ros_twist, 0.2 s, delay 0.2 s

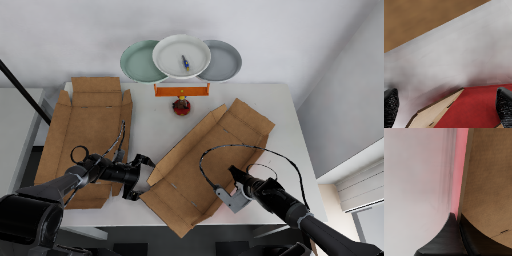R 240 -185 56, 43 9 -90, 61 70 36, 3. L 244 121 30, 8 -60 -79, 92 -27 30, 94. Camera -3 1 850, 48 -3 -87, 1 -100 3

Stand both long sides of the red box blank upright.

right_twist: {linear: {x: 0.000, y: 0.002, z: 0.000}, angular: {x: 0.00, y: 0.00, z: 0.00}}
right_gripper: {position: 0.000}
left_twist: {linear: {x: -0.016, y: -0.022, z: 0.004}, angular: {x: -0.03, y: -0.09, z: 0.08}}
left_gripper: {position: 0.094}
